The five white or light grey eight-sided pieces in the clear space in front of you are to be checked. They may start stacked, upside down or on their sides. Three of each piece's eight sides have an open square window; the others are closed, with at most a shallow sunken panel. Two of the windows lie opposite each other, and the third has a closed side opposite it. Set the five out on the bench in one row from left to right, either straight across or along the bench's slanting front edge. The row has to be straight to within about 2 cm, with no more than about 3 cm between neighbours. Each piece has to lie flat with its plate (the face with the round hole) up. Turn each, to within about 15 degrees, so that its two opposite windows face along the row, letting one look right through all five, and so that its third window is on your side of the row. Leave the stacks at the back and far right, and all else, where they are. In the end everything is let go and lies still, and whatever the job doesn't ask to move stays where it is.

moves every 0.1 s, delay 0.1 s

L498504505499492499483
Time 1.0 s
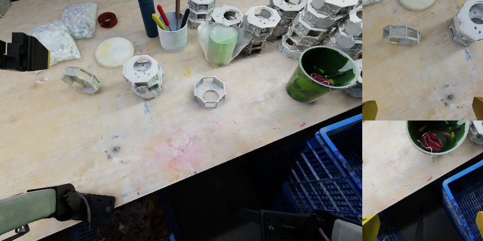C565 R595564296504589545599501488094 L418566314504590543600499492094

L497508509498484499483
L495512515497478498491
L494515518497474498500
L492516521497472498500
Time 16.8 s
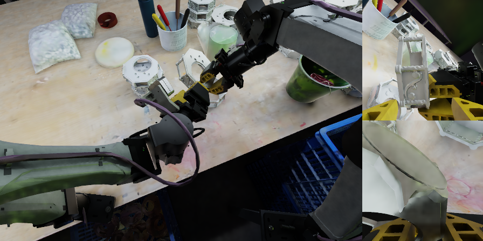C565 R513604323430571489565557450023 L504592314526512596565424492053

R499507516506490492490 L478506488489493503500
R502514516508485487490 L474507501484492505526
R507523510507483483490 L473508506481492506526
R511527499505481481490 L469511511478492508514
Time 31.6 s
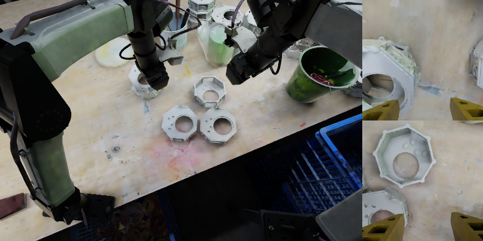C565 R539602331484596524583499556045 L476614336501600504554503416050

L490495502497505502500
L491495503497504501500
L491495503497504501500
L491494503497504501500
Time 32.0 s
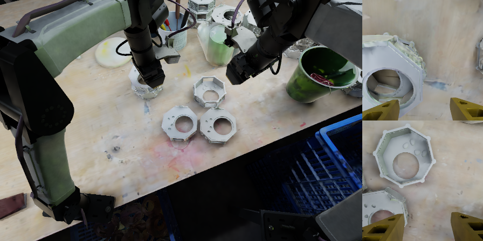C565 R539602331484596524583499556045 L473614338499600502552502414050

L493495501498503501500
L495496499498502501500
L497497497
L498497498
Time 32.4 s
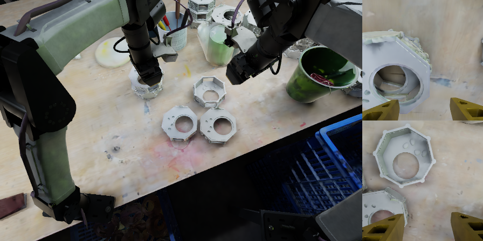C565 R539602331484596524583499556045 L471613339498600501550502414050

L499497499
L499497499
L499497499
L499498499
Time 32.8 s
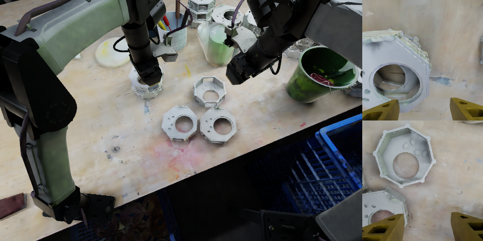C565 R539602331484596524583499556045 L471613339498600501550502413050

hold
hold
hold
hold
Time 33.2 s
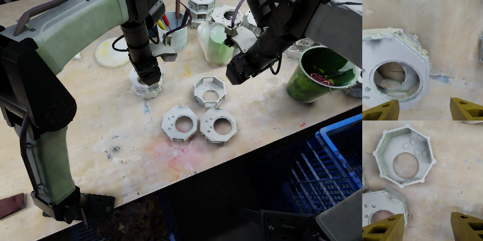C565 R539602331484596524583499556045 L471612338498600500549501413050

L498511500
L496521499
L496530499
L499529501
L503521506505501497500
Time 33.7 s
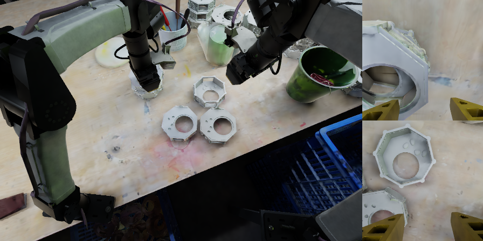C565 R539602331484596524583499556045 L469620337496600496549499413050

L504518507505501497500
L504510506505501497500
L504503505504500497500
L503499504503500498500
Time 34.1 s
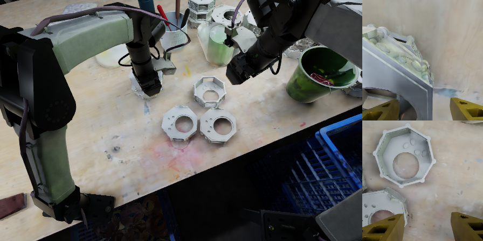C565 R539602331484596524583499556045 L469626337496600498549500413050

L502498502
L501498501
L501498501
L501498500501500499460
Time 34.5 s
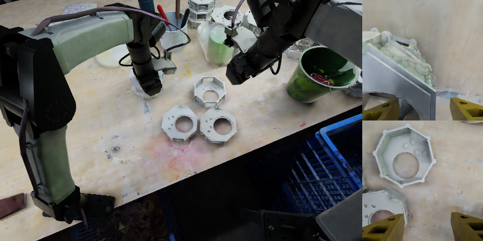C565 R539602331484596524583499556045 L469626338497600499549500413050

L501498499501500499460
L501497499501500499469
L501497499501500499484
L501497499501500499484
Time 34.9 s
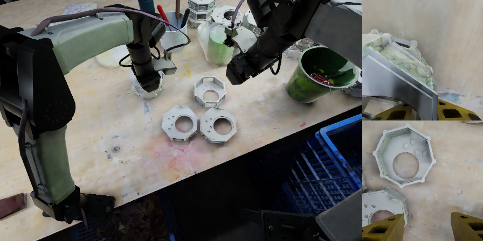C565 R539602331484596524583499556045 L469626338497600500549501413015

L501497499500500499485
L500479499
L500461499
L501449501
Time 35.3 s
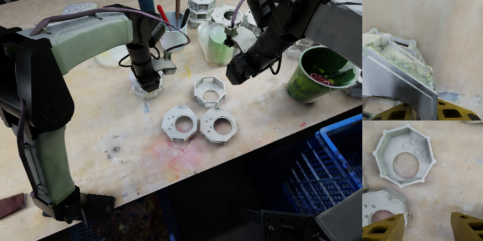C565 R539602331484596524583499556045 L469625338498600499549500413015

L500446501
L491461490499492501490
L482476480497484502490
L474486473497477502490
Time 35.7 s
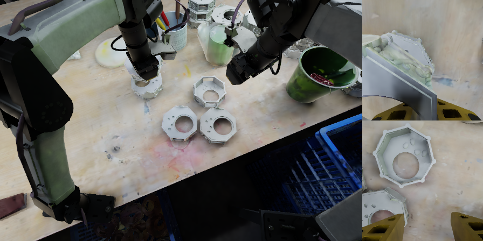C565 R539602331484596524583499556045 L470611339500600502551502414015

L471491471498473501490
L470495472500472500490
L472497476502471500490
L472502478503471499490
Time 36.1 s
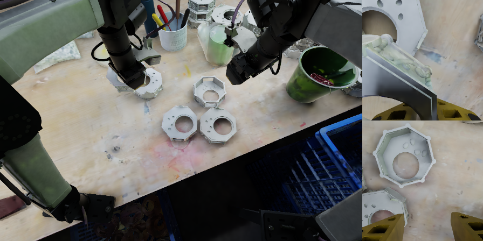C565 R539602331484596524583499556045 L460609328498600496570499428015

L473506479504471499490
L473511479504471500490
L475513482504472500490
L484509493504479500490
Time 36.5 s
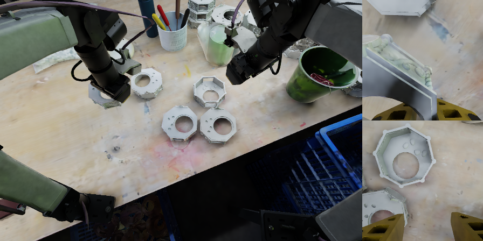C565 R539602331484596524583499556045 L450612317498600496587499450015

L487510497504481500490
L490512498504483500490
L489514495503483500490
L491509497503486500490
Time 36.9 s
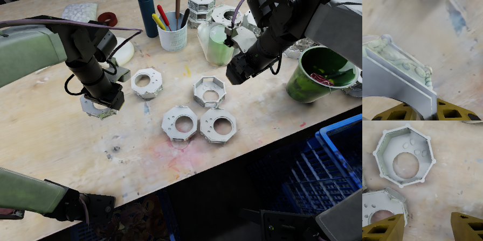C565 R539602331484596524583499556045 L445616313499600496594500467015

L494507502504488500490
L496507503504489500490
L496508502503490501490
L495508502502490501490
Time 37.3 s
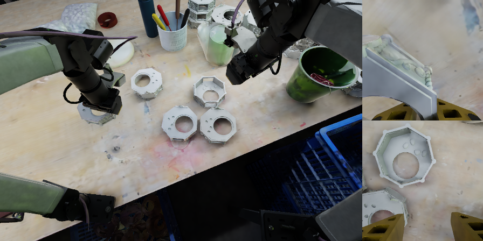C565 R539602331484596524583499556045 L443619311500600497597500477015

L495507503502491501490
L495507503502491501490
L495507502502491501490
L496505502502493501490
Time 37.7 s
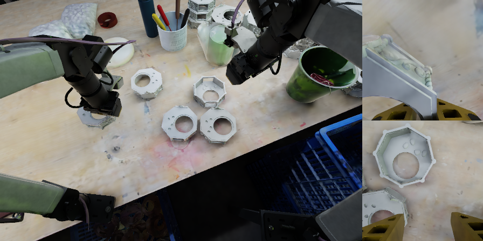C565 R539602331484596524583499556045 L442622310500600497599500485015

L497502503502495501490
L498499504502497501490
L498499504502498501490
L498499503
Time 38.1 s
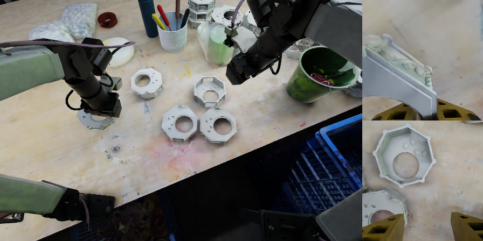C565 R539602331484596524583499556045 L441623310500600498599500488015

L498499503
L498499502
hold
hold
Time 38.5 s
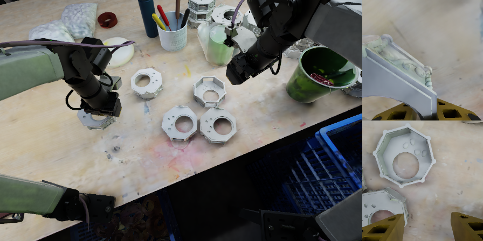C565 R539602331484596524583499556045 L441623310500600498599500490015

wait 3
L500511501499499501490
L501523501498499500490
L501530500
L501536497496499500490
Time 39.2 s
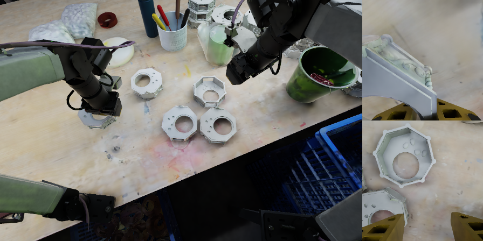C565 R539602331484596524583499556045 L441625311500600500600500490015

L501531498497499500490
L501525500
L501517500
L501513499
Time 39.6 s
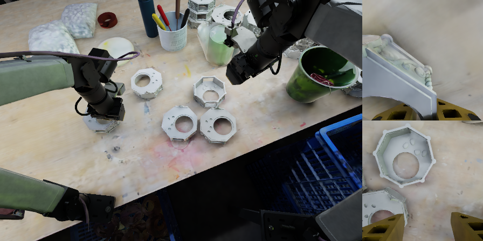C565 R539602331484596524583499556045 L441632311500600499600500491015

L501510497
L500510496497500500490
L500510495496500501490
L500510494496500501490
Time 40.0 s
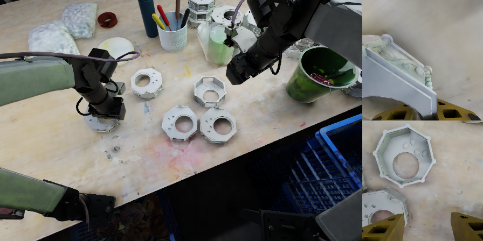C565 R539602331484596524583499556045 L442632312500600500600500491015

L500508494496500501535
L500505496498501500535
L501502498499501500527
L501501498
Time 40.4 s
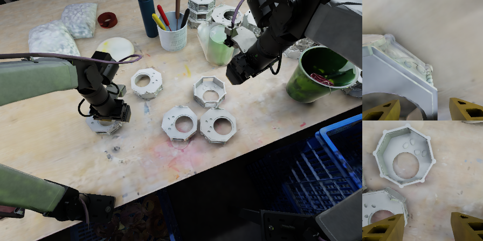C565 R539602331484596524583499556045 L441634311499600498600500492049

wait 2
L500483499
L500464500
L500452501
L501445503
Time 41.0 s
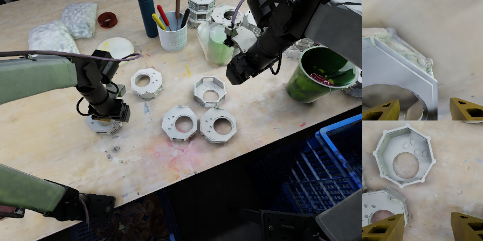C565 R539602331484596524583499556045 L441631311499600495600501492049

L509453508501506499500
L517462514500511500500
L518473516499512500500
L523483518498514500531
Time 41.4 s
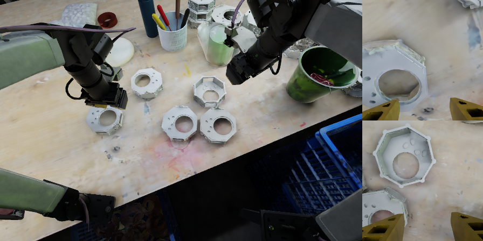C565 R539602331484596524583499556045 L444618317500600500599500487049

L524487520497515501531
L524488522498514500516
L526489525500514500500
L527491525500514500500
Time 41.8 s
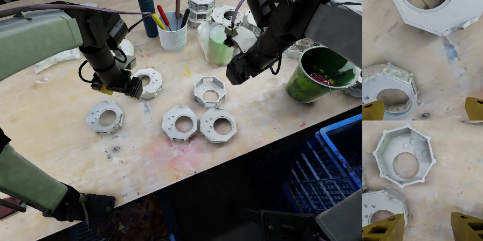C565 R539602331484596524583499556045 L452615325499600498597500475080

L526492524499514500500
L527497525499515500500
L524500522499515500500
L522502520499514500500
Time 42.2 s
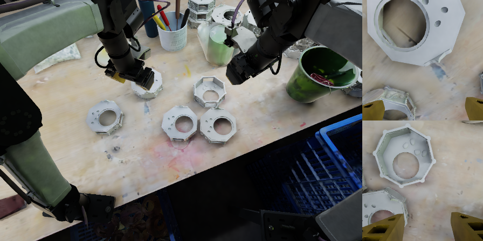C565 R539602331484596524583499556045 L460614334500600499593500462080

L517501513499511500500
L513502509500510500500
L510504507500509500500
L510505507500509500500
